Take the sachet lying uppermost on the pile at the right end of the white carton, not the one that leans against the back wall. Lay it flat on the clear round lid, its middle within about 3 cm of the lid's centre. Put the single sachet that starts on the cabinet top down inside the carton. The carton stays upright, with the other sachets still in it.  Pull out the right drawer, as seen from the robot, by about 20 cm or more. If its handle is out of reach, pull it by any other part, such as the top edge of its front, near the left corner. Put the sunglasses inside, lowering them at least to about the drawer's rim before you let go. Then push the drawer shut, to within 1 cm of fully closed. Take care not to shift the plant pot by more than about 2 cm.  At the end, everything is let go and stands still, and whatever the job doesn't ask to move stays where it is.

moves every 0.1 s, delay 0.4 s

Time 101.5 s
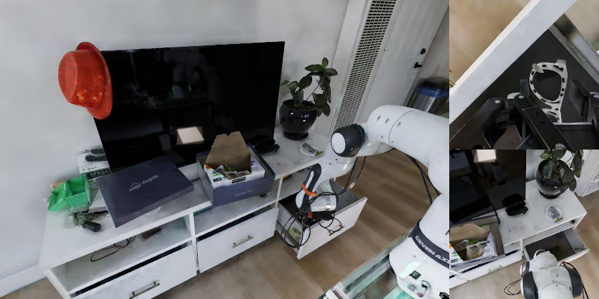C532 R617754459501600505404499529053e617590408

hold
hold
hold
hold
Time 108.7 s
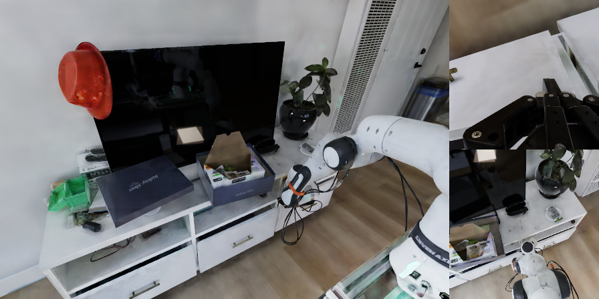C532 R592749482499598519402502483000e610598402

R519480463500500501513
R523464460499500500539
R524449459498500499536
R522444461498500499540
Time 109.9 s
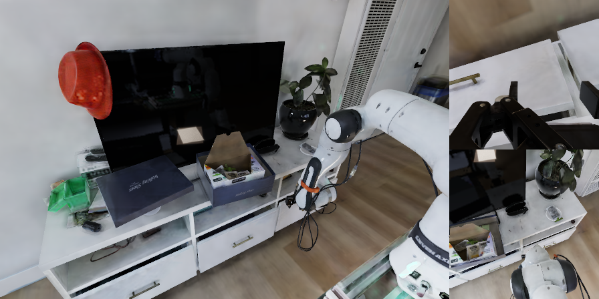C532 R600733467496597524401500483073e609575409

R505490492
R505491492
R504494492
R502497493
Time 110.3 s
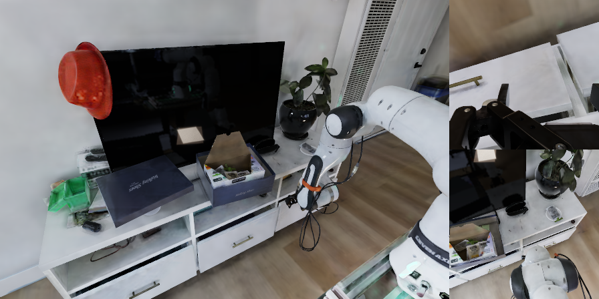C532 R601732465497597523401500483086e609572410

R501500495
R500501498
hold
R500502502
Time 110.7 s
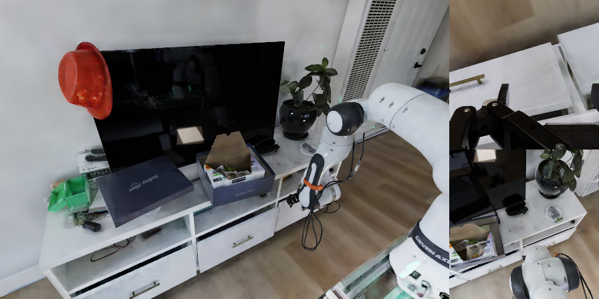C532 R602729464497597523402501483086e609570410

R500502502
R500502502
R500502502
R500502502
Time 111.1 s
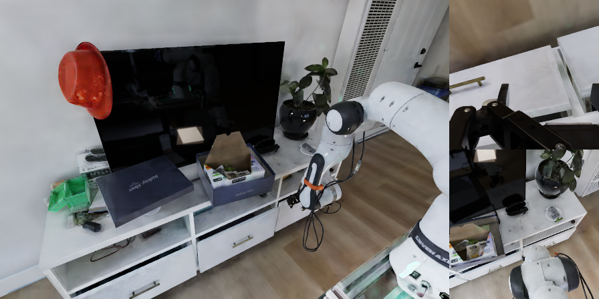C532 R602729463497597523402501482086e608569410

R500502502
R499502502
R499502502
R499502502
R500502502
R500502501
R500502501
R500502500
R500502500
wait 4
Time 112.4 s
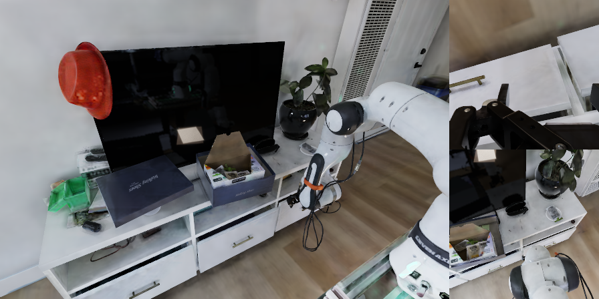C532 R602729463497597523402501482086e608569410

hold
hold
hold
hold
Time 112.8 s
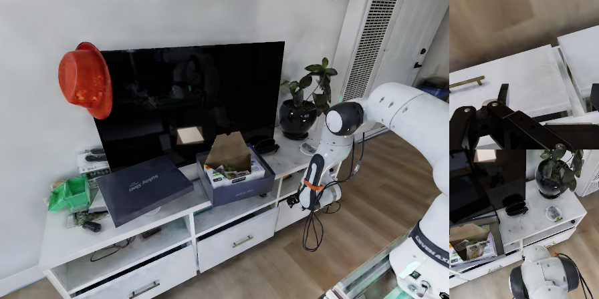C532 R602729463497597523402501482086e608569410

hold
hold
hold
hold
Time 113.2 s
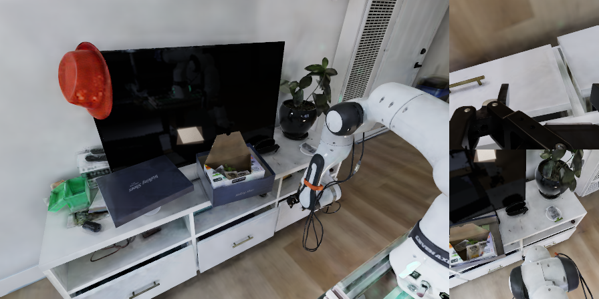C532 R602729463497597523402501482086e608569410

hold
hold
hold
hold
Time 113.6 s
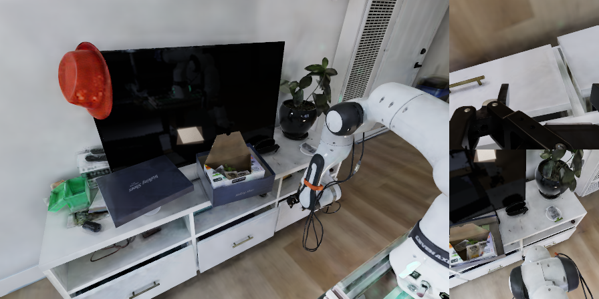C532 R602729463497597523402501482086e608569410

done
